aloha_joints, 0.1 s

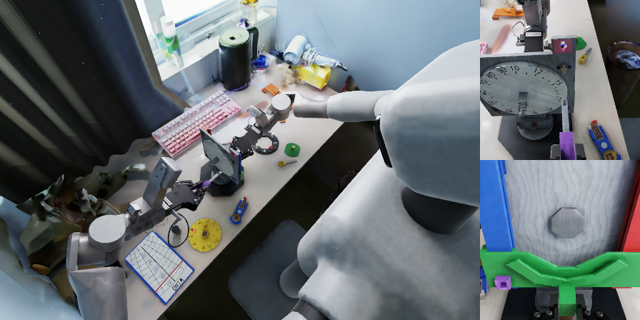R joints 44 39 -69 -62 47 -20 62, 433 -39 72, -2 97 -26, 100 2 1, 16. L joints -34 72 45 -107 -46 9 -60, 363 135 198, 4 -87 -49, -100 -3 -2, 13. Camera 91 256 798, 37 -36 -85, -69 -72 0
[-0.596, 1.249, 0.783, -1.862, -0.795, 0.154, -1.050, 0.19, 0.769, 0.676, -1.203, -1.087, 0.816, -0.357, 1.074, 0.23]

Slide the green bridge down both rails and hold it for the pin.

[-0.576, 1.252, 0.779, -1.844, -0.789, 0.135, -1.066, 0.00, 0.769, 0.676, -1.203, -1.087, 0.816, -0.357, 1.074, 0.00]
